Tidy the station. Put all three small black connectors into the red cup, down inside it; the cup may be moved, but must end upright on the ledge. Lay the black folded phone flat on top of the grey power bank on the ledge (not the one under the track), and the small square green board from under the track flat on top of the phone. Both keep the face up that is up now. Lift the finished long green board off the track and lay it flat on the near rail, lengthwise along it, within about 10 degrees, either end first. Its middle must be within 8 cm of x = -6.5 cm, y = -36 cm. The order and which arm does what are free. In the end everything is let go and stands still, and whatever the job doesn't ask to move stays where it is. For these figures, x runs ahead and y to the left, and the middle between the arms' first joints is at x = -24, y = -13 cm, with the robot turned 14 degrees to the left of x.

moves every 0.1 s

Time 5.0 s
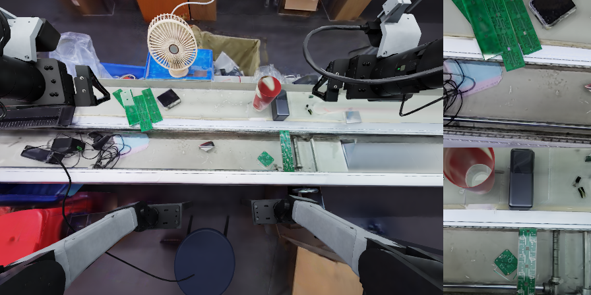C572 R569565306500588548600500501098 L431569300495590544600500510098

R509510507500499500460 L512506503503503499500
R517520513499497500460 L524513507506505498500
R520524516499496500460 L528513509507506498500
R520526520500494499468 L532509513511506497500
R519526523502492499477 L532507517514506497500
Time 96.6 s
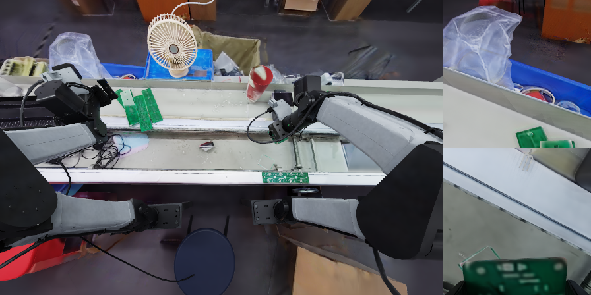C572 R562629312497599516590496543058 L392605340457526586589499545098

R511474525491529501500
R511476527492529501500
R512477529492529501500
R512482528492528501500
R512487527492526500500
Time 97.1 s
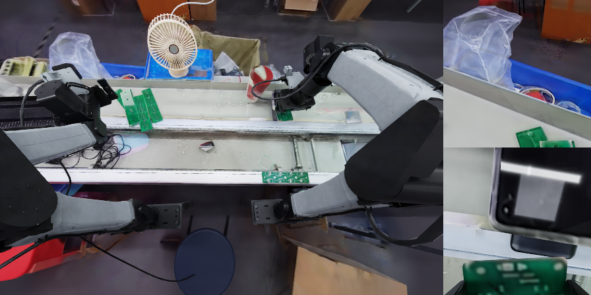C572 R565617329499599515599499512058 L392605340457526586589499545098

R509493518492522500500
R509496519493521500500
R510496522493521500500
R511498523494519499500
R511505521494519499500
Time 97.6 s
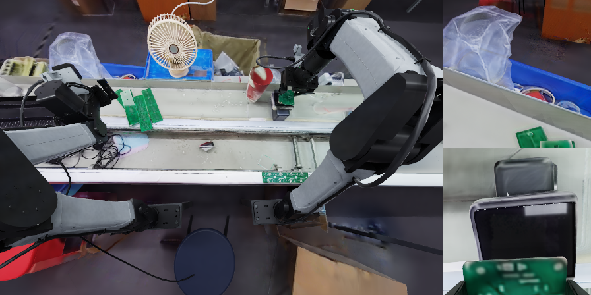C572 R568612343500599514599501489058 L392605340457526586589499545098

R509511514494517499500
R508514511494516499500
R508514508495513499500
R507515503495509499500
R506516499496506498500
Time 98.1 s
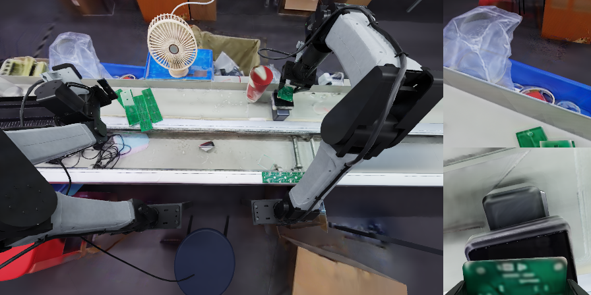C572 R569614348501599511597502475058 L392605340457526586589499545098

R505517497496504498500
R505519497496503498500
R504522496496503498500
R504523497497502498500
R504522498497502498500
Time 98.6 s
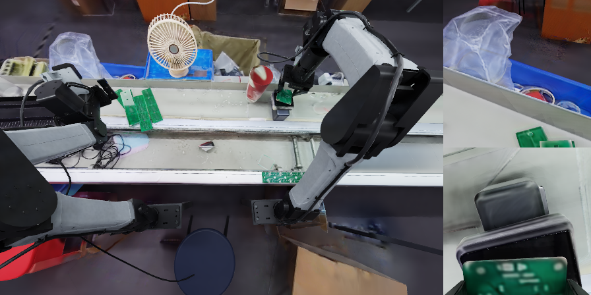C572 R569617347501600509596502473058 L392605340457526586589499545098

R505516500498502498500
R504512501498502498500
R504512500498502498500
R504512499497502498500
R504512499497502498500
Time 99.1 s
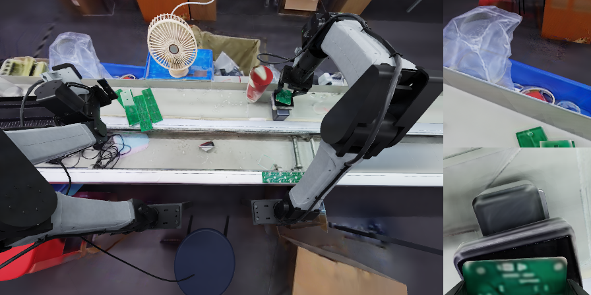C572 R570619347501600509596501472058 L392605340457526586589499545098

R504511498497501498500
R503508498
R502503498
hold
hold
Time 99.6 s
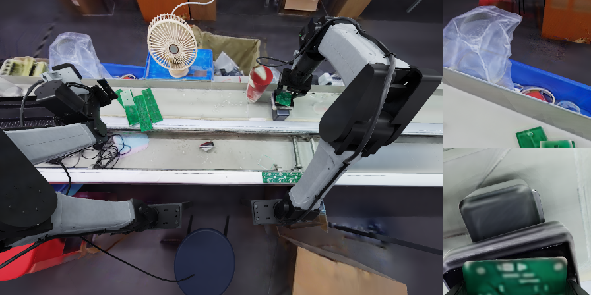C572 R571621347503600507596499471058 L392605340457526586589499545098

hold
hold
R500500500
hold
R500500500500500500514
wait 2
R500500500500500500494
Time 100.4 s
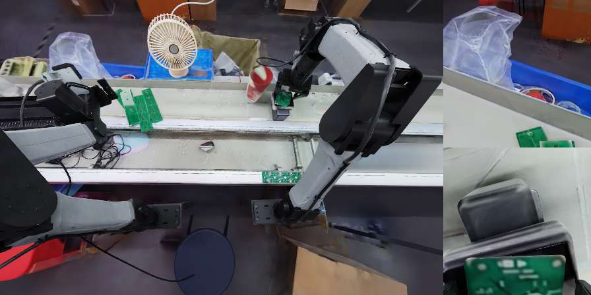C572 R571621347503600507596499471070 L392605340457526586589499545098

R500500500500500500507
R499500500500500500509
R500500500500500500507
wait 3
R499485500
R499470499
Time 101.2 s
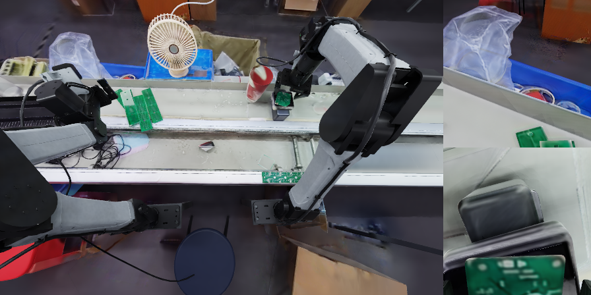C572 R571620347503600508596499471077 L392605340457526586589499545098

R499455489501500500521
R497448475500500500521
R495450455498500500512
R494445446
R494449445
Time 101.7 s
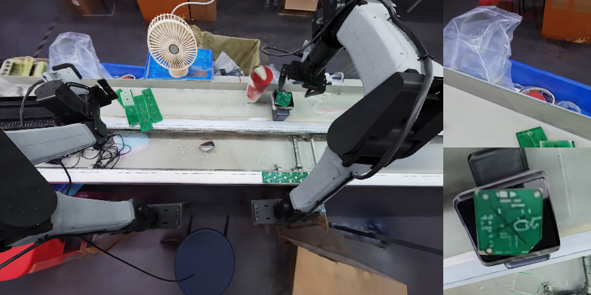C572 R570605338503600507596499471097 L392605340456526586589499545098

R495457450
R496474468
R498487481
R498494491
R499494493
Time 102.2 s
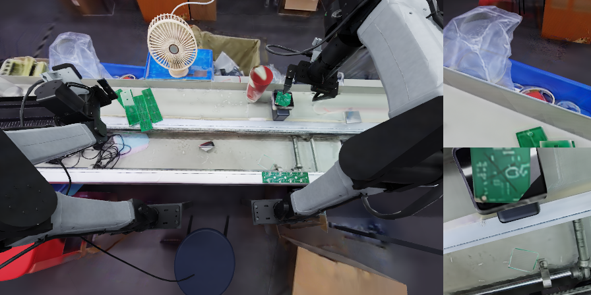C572 R569598329503600507596499471097 L392605340456526586589499545098

R499493495
R499493495
R499493495
R499493496
R500494497
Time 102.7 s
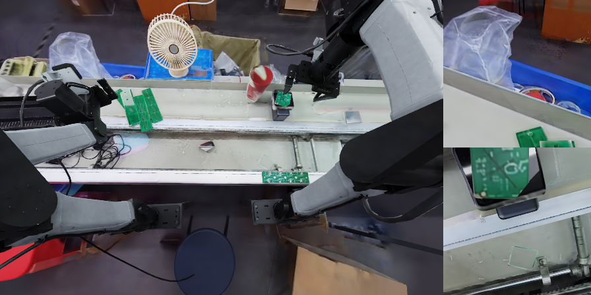C572 R569597328503600507596499471097 L392605340456526586589499545098

R500497499
hold
hold
hold
hold
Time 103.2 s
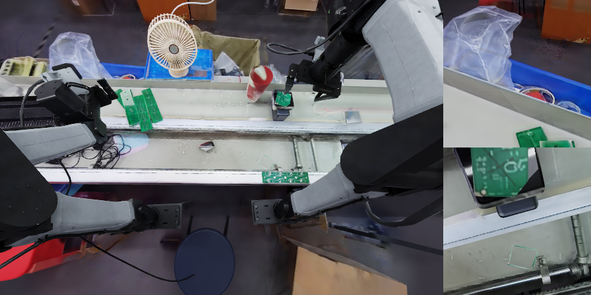C572 R569596327503600508596499471097 L392605340456526586589499545098

hold
hold
hold
hold
hold
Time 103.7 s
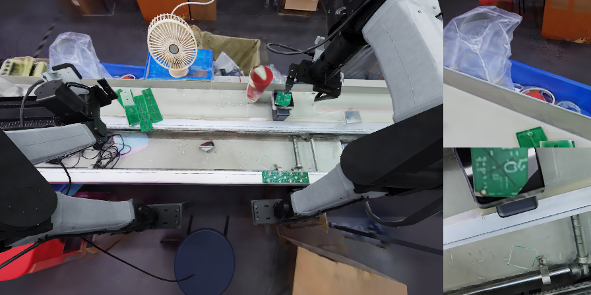C572 R569596327503600508596499471097 L392605340456526586589499545098

hold
hold
hold
hold
hold
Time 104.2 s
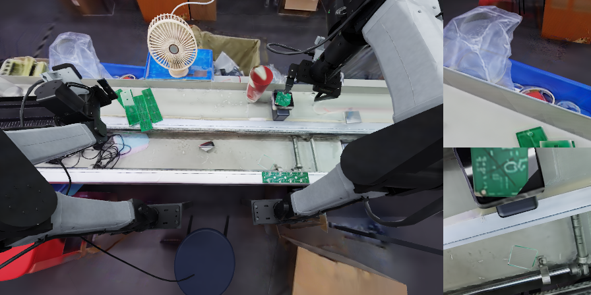C572 R569596327503600508596499471097 L392605340456526586589499545098

done
